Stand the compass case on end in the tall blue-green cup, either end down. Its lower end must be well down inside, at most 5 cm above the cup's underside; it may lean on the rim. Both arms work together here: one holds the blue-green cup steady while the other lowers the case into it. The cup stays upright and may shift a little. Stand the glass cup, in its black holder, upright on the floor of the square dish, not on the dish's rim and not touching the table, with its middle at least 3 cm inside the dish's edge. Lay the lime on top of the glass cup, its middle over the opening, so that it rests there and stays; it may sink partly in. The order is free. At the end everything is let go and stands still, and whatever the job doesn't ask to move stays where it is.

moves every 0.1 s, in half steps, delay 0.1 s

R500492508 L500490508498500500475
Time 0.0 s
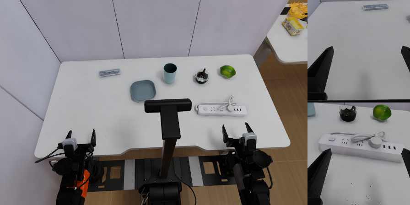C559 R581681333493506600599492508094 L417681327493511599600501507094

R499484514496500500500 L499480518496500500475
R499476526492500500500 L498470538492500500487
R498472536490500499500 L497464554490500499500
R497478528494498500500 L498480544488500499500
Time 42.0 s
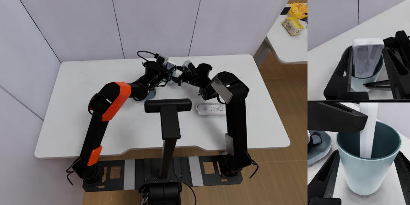C559 R514688414415512552552499585069 L516673413558524578580500441041

L498518502
L498512502
L498514502
L498514502
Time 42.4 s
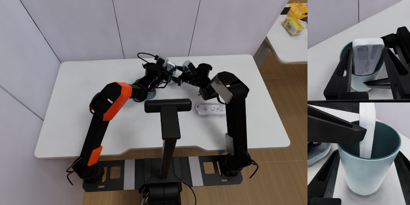C559 R514688414415512552552499585069 L516676413558524578581500441041

L498510502
L498506502
L496502502
hold
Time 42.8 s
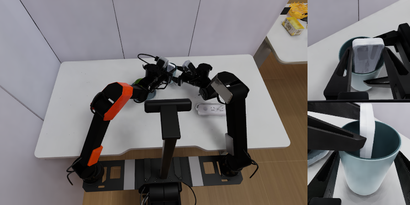C559 R514688414415512552552499585069 L516677413558524578581500441041

L496498502
hold
hold
hold
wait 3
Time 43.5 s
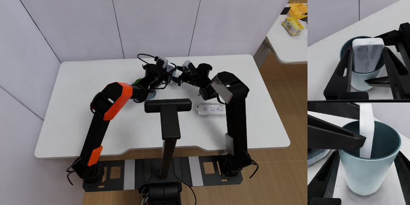C559 R514688414415512552552499585069 L516677413557524578581500441041

hold
hold
R500502500500500500525 L500502500500500500529
R500500500500500500525 L500502500500500500529
R500500500500500500515 L500502500500500502519
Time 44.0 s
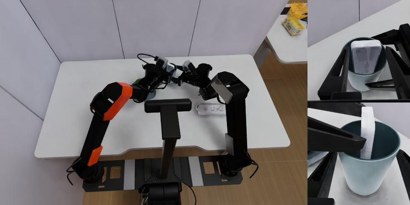C559 R514688414415512552552499585085 L516677413557524578581500441058

hold
hold
hold
hold
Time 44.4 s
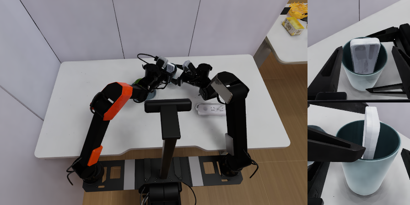C559 R514688414415512552552499585093 L516677413557524578581500441068

L500498498
L498494496
R508498496 L495484490
R514496493 L491476485
R529492483 L487466479502500498526
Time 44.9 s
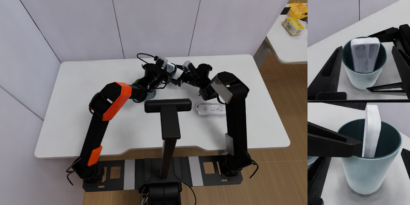C559 R514689413415513551552500586093 L515676412557525578581501441068

R541482476 L485458475502500498526
R553468475 L483454473502500498513
R551462477 L483456475
R539464482 L487464479
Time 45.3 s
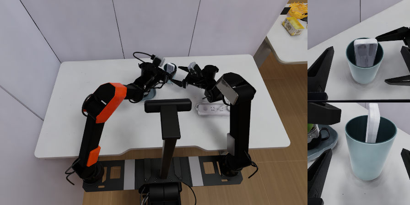C559 R521685408415513550551500586093 L512670408557524578581500441094

R529470487 L489472483
R523474489 L493478486
R520476493 L495482488
R516478495 L497484488
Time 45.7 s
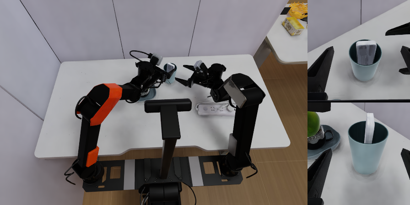C559 R526679405415513551551500586093 L509666406557524579581500441094

R514482497 L499488488
R510488499 L500492492
R508488498 L500494492
R506486498 L500494492
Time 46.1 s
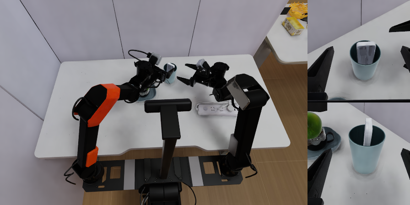C559 R527677405415513551551500586093 L508664405557523579581500441094

R508482498 L499492490
R508482500 L499490490
R506488502 L500494492
R506492502 L502496494
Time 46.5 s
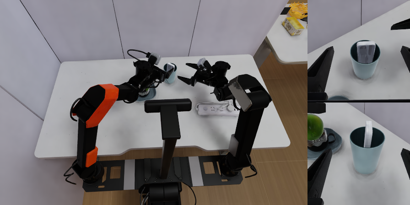C559 R528674404415513551551500586093 L508662404557524579581500441094

R504496502 L504500496
R504496502 L504500496
R504496502 L504500496
R504496502 L504500496
R504498500 L504500498
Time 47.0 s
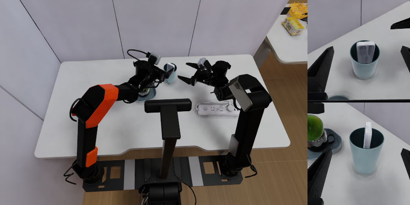C559 R528674404415513551551500586093 L508662404557524579581500441094

hold
hold
hold
hold
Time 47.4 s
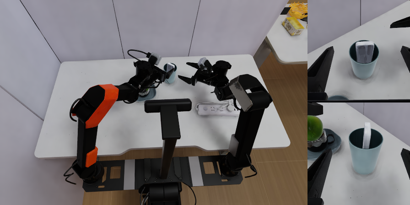C559 R529674404415513551551500586093 L508662403557524579581500441094

hold
hold
hold
hold
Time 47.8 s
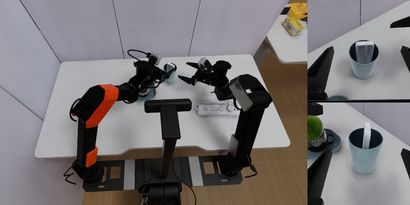C559 R529674404415513551551500586093 L508662403557524579581500441094

hold
hold
hold
hold
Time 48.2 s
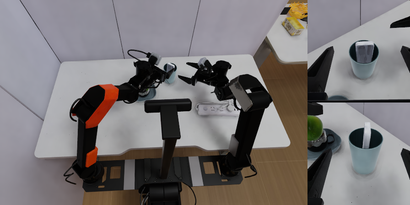C559 R529674404415513551551500586093 L508662403557524579581500441094

done
